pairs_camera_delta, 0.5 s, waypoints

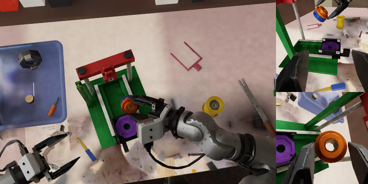R -12 37 758, -83 -23 50, -4 -88 -47, 44. L -164 134 742, 84 -47 27, 52 84 -17, 57. Camera 899, 0 -27 -96

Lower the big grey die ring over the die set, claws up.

R: position x=-10 y=+30 z=+33 rotation rx=-34.0 ry=+10.2 rz=-0.7 grip=-43 | L: position x=-1 y=+17 z=+10 rotation rx=-5.2 ry=-0.9 rz=+1.0 grip=-1
